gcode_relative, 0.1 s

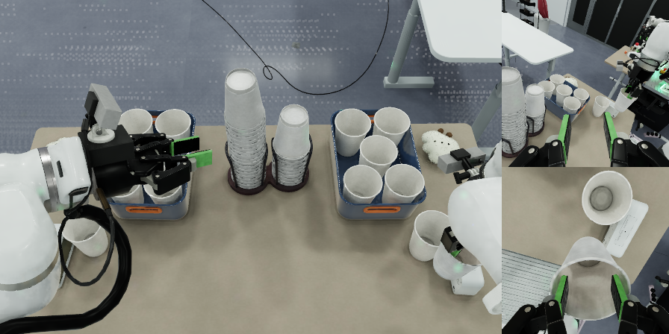R 365 -387 233, -1 0 -100, 32 -95 0, 56. L 426 84 456, 41 -87 -25, -81 -48 33, 44. Camera 0 -4 1058, 55 1 -83, 0 -100 -2

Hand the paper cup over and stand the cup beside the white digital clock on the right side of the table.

T1 G91 G1 X0.0 Y0.0 Z0.0 A0.0 B0.0 C0.0 S56.2
T2 G91 G1 X-0.1 Y-0.1 Z-0.3 A0.0 B0.0 C0.0 S43.8
